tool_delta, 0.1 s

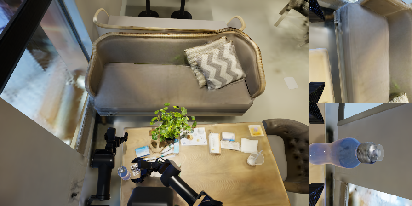R -182 1361 237, -82 57 -4, -5 0 100, 105. L -281 1297 506, 6 62 78, 100 2 -9, 105. Camera 1504, -1 87 50, 100 2 0

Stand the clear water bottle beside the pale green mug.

R501499534501500499491
